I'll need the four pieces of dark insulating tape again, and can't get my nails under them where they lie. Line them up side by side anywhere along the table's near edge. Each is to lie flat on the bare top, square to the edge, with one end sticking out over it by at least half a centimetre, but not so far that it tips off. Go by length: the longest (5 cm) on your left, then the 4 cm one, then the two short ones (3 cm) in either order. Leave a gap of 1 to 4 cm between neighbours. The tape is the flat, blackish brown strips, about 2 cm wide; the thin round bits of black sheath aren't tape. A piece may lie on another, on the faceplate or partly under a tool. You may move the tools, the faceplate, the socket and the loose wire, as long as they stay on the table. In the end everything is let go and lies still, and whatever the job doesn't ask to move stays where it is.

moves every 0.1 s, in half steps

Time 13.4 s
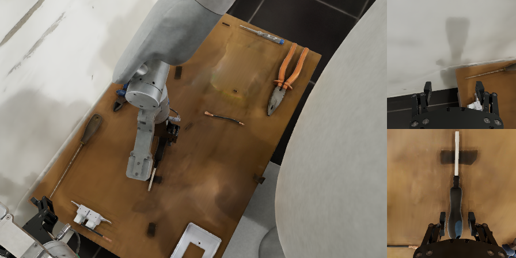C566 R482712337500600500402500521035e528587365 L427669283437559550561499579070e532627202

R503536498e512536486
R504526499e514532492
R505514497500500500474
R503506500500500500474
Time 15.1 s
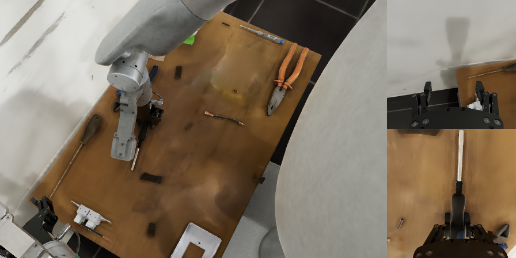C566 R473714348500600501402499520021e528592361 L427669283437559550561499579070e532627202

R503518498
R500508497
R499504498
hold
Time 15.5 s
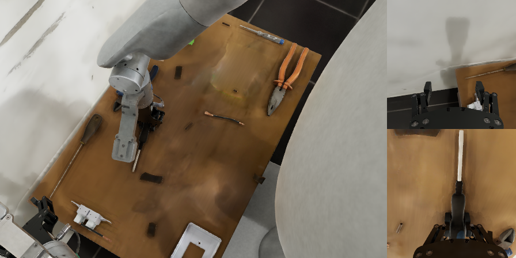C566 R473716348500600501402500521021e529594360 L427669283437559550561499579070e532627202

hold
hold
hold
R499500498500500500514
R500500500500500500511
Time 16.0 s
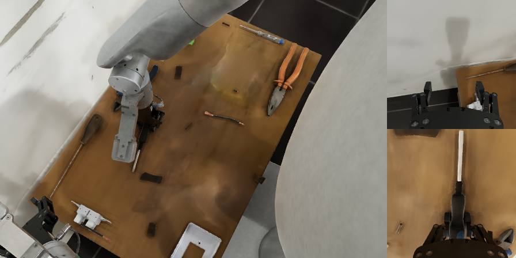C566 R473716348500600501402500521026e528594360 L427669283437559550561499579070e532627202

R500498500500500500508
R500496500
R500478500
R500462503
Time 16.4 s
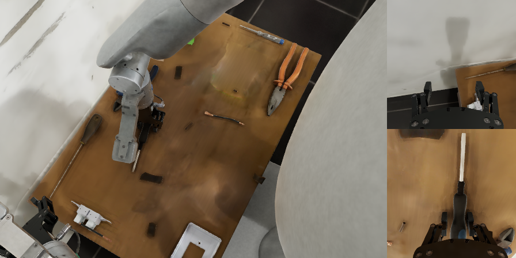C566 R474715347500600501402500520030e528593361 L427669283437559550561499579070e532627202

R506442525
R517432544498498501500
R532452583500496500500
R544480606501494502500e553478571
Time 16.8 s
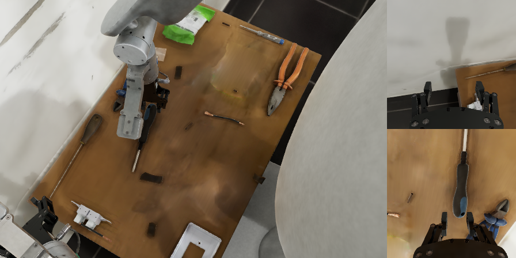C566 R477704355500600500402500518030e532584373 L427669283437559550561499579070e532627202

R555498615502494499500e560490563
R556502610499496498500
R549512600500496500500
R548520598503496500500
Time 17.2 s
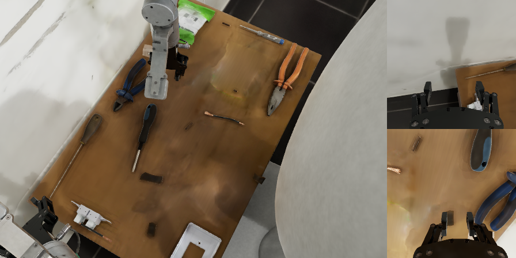C566 R487705376499600500401499513030e542582383 L427669283437559550561499579070e532627202

R537524572
R528526549
R513516522
R507506510
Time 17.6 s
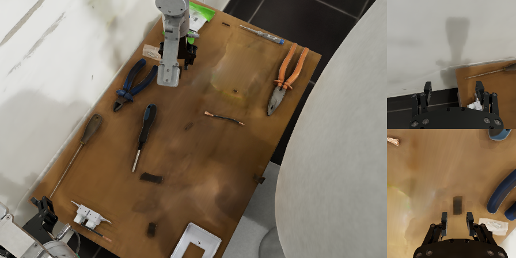C566 R492709387500600501401499512030e545584385 L427669283437559550561499579070e532627202

hold
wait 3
R500514503500498500500
R495528503
R499536498
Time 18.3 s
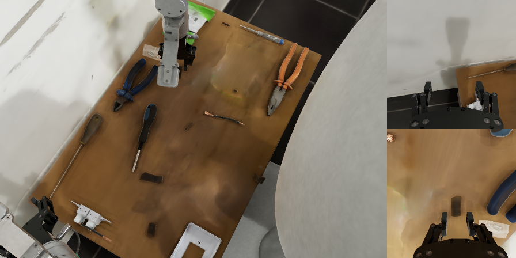C566 R491712388499600501401499511030e544586383 L427669283437559550561499579070e532627202

R500536497
R502528496
R499520496
R499510496
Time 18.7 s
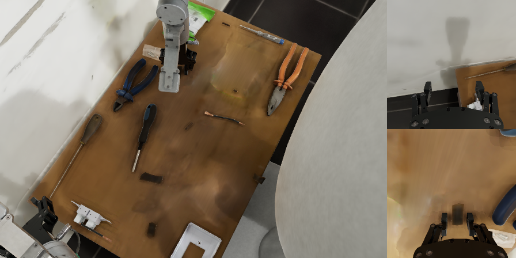C566 R492717388500600501401500511030e543590379 L427669283437559550561499579070e532627202

R499506496
R499504496498500501486
R499506496500500500486
R499504496499500498490
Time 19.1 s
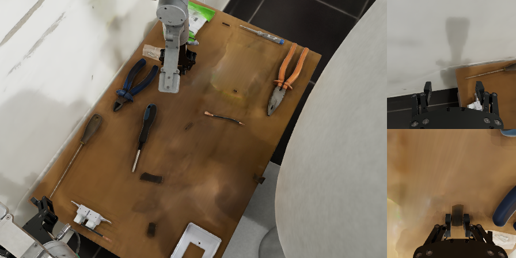C566 R491717388500600501401500511019e543591379 L427669283437559550561499579070e532627202

R499502496
R499502496498502501489
R499502496498502501489
R502502496500500500492
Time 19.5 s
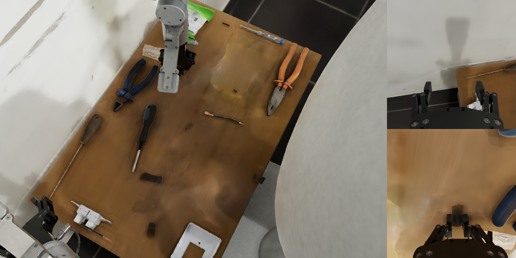C566 R491718388500600501401499512016e543591379 L427669283437559550561499579070e532627202

R502502496500500500491
R500502497500500500492
hold
R500502497
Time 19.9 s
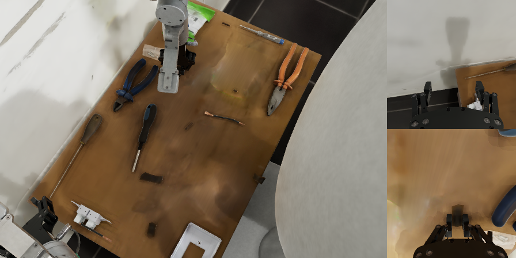C566 R491717388500600501401499512016e543591379 L427669283437559550561499579070e532627202

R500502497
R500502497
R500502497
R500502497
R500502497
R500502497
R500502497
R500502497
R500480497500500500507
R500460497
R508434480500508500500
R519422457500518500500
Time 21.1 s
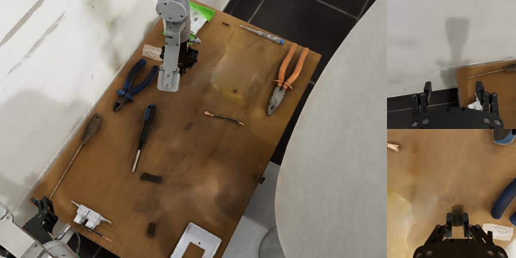C566 R493711385500600501401500514016e545585384 L427669283437559550561499579070e532627202

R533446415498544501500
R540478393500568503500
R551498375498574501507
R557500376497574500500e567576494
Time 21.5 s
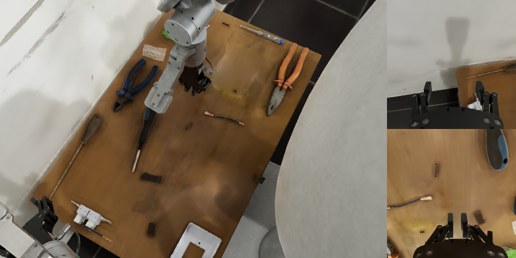C566 R501704363499600502420498560012e554586389 L427669283437559550561499579070e532627202

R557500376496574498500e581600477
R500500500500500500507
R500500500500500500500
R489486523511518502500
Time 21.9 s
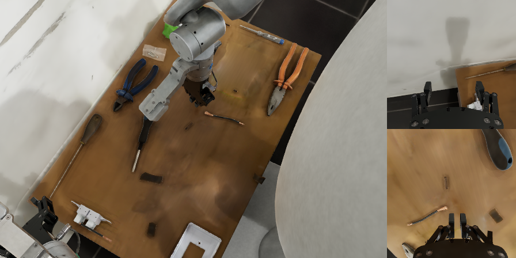C566 R503704356499600503433497574009e560593388 L427669283437559550561499579070e532627202

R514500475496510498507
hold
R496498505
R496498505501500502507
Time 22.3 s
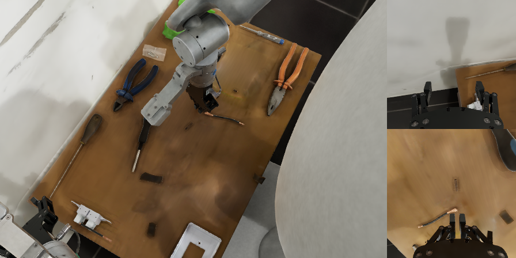C566 R505704354500600502434498575006e561595387 L427669283437559550561499579070e532627202

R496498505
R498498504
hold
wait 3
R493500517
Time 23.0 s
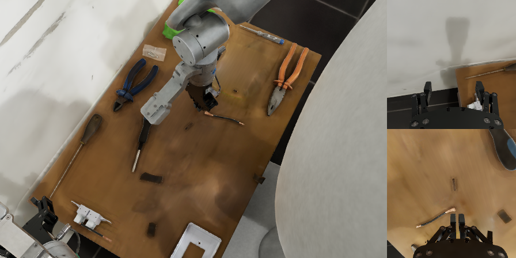C566 R504704355499600502434498575004e561594387 L427669283437559550561499579070e532627202

R488502535
R482506564502484499525
R479508581502470499525
R474506587502450499518
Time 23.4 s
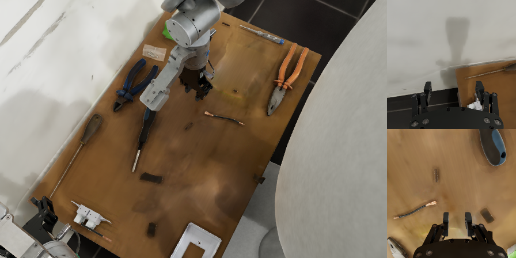C566 R501705366499600500422499563027e557589389 L427669283437559550561499579070e532627202

R476506583502434499500
R477512578502432499500
R480518573502438499500
R487518551502454499500
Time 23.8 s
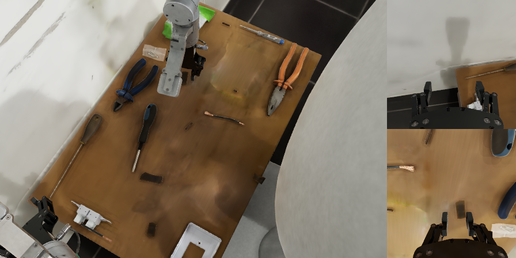C566 R496708380499600499402499522029e550584388 L427669283437559550561499579070e532627202

R491514536500470497500
R496508518500484497500
R499504508
hold
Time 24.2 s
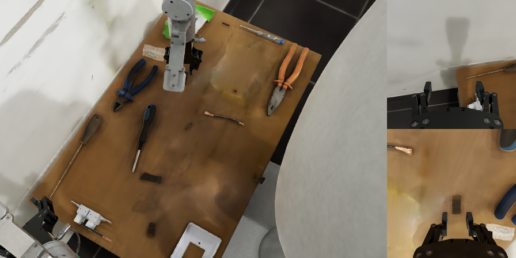C566 R495709383500600500401500512029e548584386 L427669283437559550561499579070e532627202

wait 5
R500514497
R499526496
R501534494
R502534496
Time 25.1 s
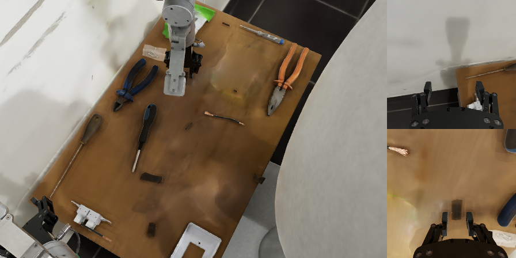C566 R495714383500600500401500512029e547587384 L427669283437559550561499579070e532627202

R502526496
R500520497
R498510497
R498506497
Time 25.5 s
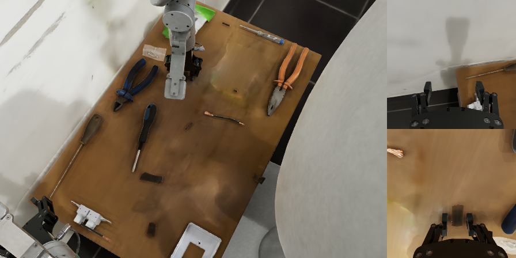C566 R495717383500600500401500512029e546590382 L427669283437559550561499579070e532627202

R500504497500502500487
R502506496500502500487
R504506495500500500491
R502504496
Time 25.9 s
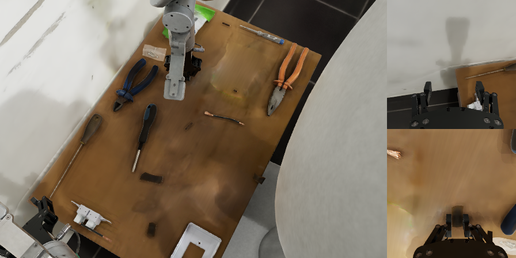C566 R495717383500600501401500512017e546590382 L427669283437559550561499579070e532627202

R502502496500500500490
R503504498500500500490
R502502496500500500491
R502502496500500500492
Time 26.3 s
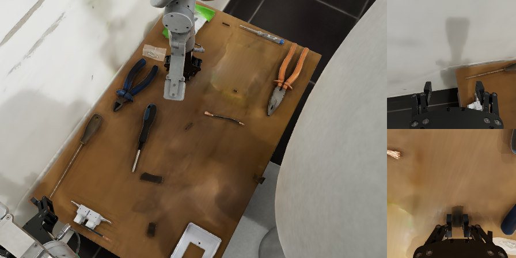C566 R495718383500600501401500512016e546590382 L427669283437559550561499579070e532627202

R502502496498500501492
R503502498
R502502496
R502502496
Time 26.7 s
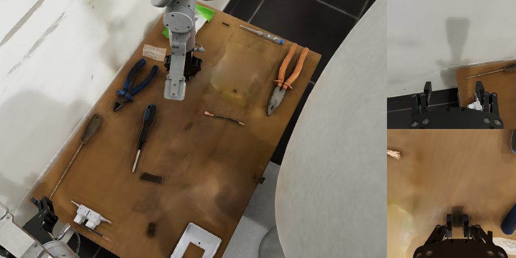C566 R495718383499600500401499512016e546590382 L427669283437559550561499579070e532627202

R503502498
R503502498
R502502496
R502502496
R503502498
R503502498
R502502496
R502482496
R503462498
R508438477500512500490
R515430452503522500490
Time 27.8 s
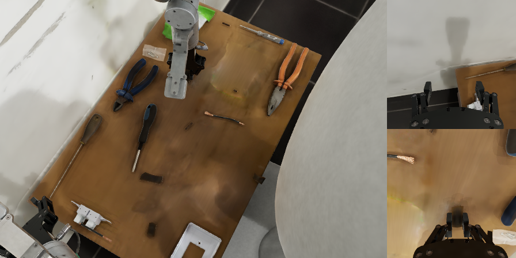C566 R498710379501600501402500518016e549586386 L427669283437559550561499579070e532627202

R526454413498544501490
R532480396497566502490
R544498386497574500490
R548500385497574500490
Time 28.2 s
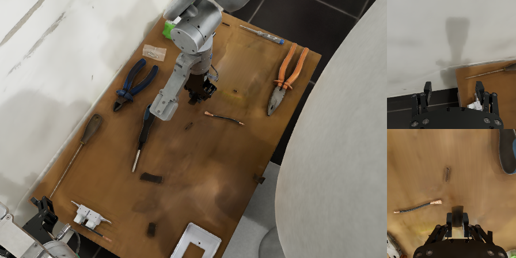C566 R504706359500600502421499561016e557590388 L427669283437559550561499579070e532627202

R549500382497574500490e582604467
R553502381496574498490e596622442
R556506375494576499490
R556506372494578499490e583602409
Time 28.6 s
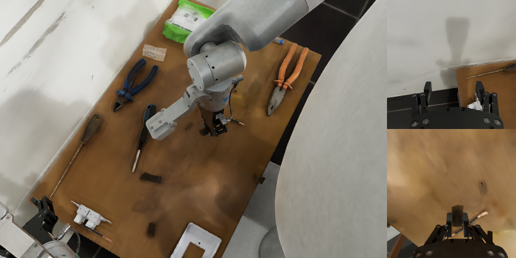C566 R511706341499600501453499588016e570607380 L427669283437559550561499579070e532627202

R558500371499588498490e587600391
R570500353498600497490e588594379
R583502343497610492490e586584368
R594504342496612488490e582572363
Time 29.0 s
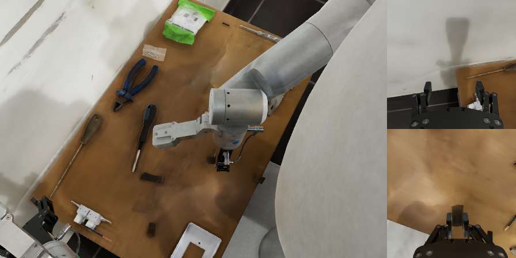C566 R518706318496600503511498599016e582622362 L427669283437559550561499579070e532627202

R590524353494592487490e566552375
R564542376493560493490
R529550438499530498490
R517548466499508498490
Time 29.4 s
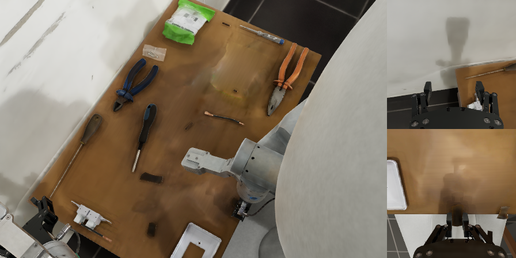C566 R528714298500600500547500588016e590628344 L427669283437559550561499579070e532627202

R505534494
R502516499
R497504502
R498502504
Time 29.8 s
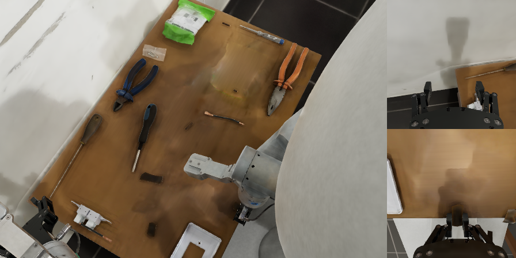C566 R529717297501600500547500588016e590628343 L427669283437559550561499579070e532627202

R496502505
R496500505
R498500504
R498500504
R498500504
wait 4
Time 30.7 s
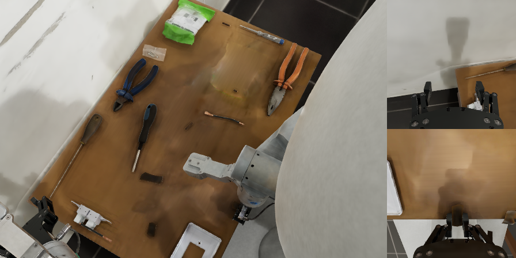C566 R529717297501600500547500588016e590628343 L427669283437559550561499579070e532627202

R500500500500500500514
R500500500500500500507
R500498500
R500496500
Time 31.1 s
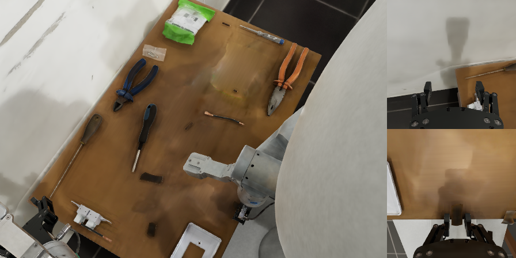C566 R529717298501600500547499588023e590628344 L427669283437559550561499579070e532627203

R499478498 L510508500491502491500
R499462498 L521518502483506483500
R502436513 L537526508470512468460
R506416533 L552536507459514456460
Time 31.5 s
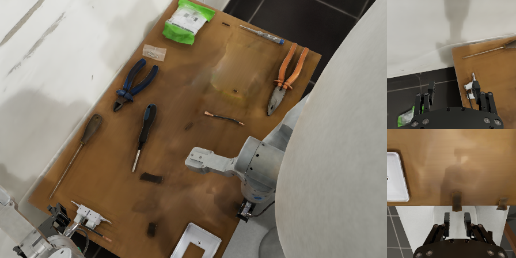C566 R531708296502600497549502587023e588626351 L435676282453579540565500576050e525627204

R503434586 L553536509454518452471
R492464592510496503500e447438609 L526516513473512472490
R508480595e497442583 L541540488455518461500e302406459
R511478598 L562558480443540462500e283374475
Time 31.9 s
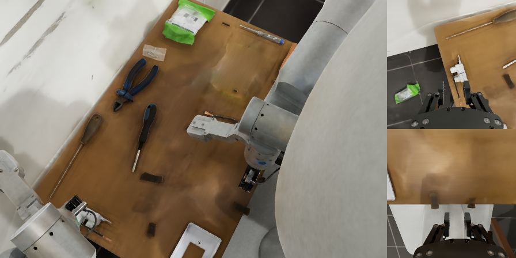C566 R531701310501600499547501588023e578616372 L441679287470589533570497572030e508623203

R517482630 L576570476437564464500e278352505
R516482626 L568574457439580480500e313354523
R518482625 L553572447448588493500e352368541
R516482619 L548562456462588498500e391390558
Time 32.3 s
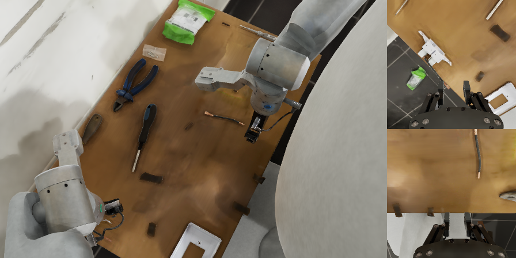C566 R535697337501600499547500588023e589600387 L459692287497599512596499528030e477603207

R515484614 L545554473470586499500e420412574
R510488586 L527532490481562501500
R507490561 L517518503490538500500
R502494528 L507508503496518501500
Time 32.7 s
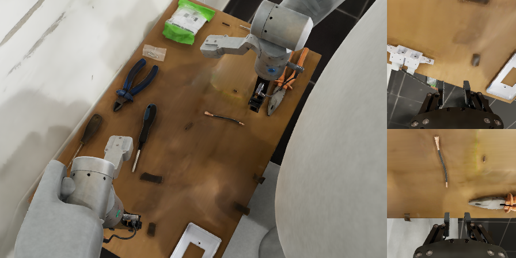C566 R537695352501600500547500588023e595591392 L466699285501600500599499490030e467592218

R501498512 L500502503498506501500
hold
hold
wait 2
L514516500
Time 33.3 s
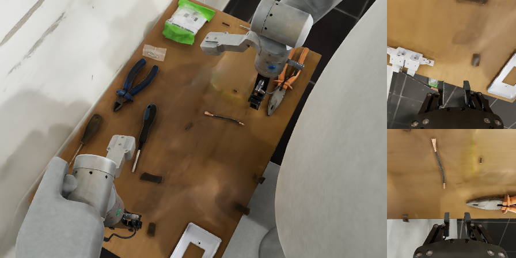C566 R537695353501600500548500588023e595590392 L466700285500600500599500489030e467592219

L530530501
L557554504499502498500
L571570506499504498500
L561566503e520534528
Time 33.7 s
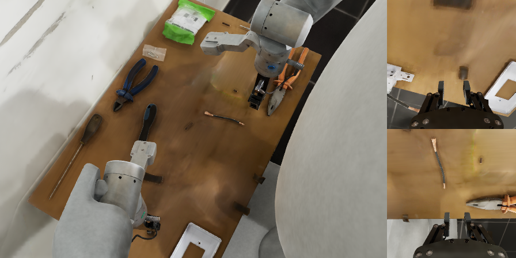C566 R537695353501600500548500588023e595590392 L476710287500600500599500487030e471599222

L539554499e510518525
L509526499
L503508498
hold
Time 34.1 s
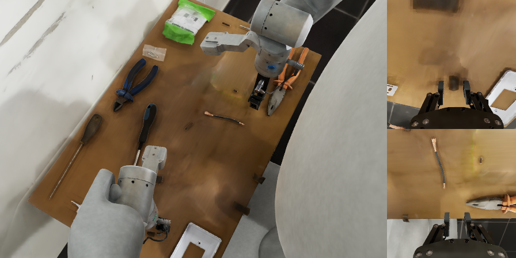C566 R537695353501600500548500588023e595590392 L478715286500600499599500487030e472601225

hold
L501504502500502500500
L501506502500504500500
L501506502
L500506500
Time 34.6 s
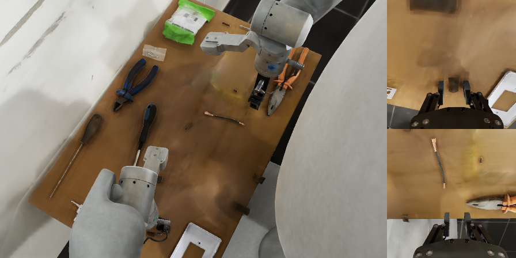C566 R537695353501600500548500588023e595590392 L479716287500600499599500485030e472601226

hold
Le495492506
Le495492506
L496498501
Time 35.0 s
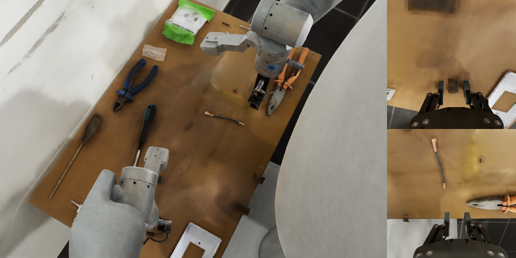C566 R537695353501600500548500588023e595590392 L479716287500600499599500485030e472600227

hold
hold
hold
hold
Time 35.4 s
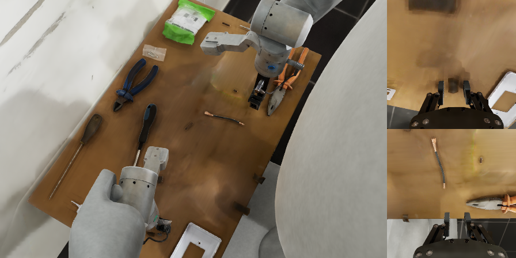C566 R537695353501600500548500588023e595590392 L479716287500600499599500485030e472600227

hold
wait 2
L501502502
L501504502
hold
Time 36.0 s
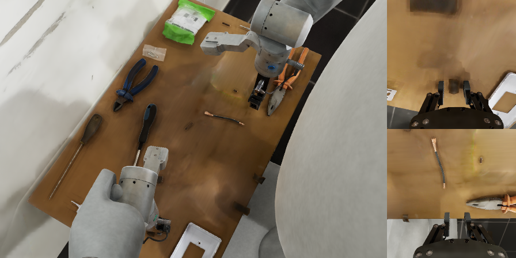C566 R537695353501600500548500588023e595590392 L478716287500600499599500485030e472600227

hold
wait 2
L502504499
L500506500
L500506500502500499487
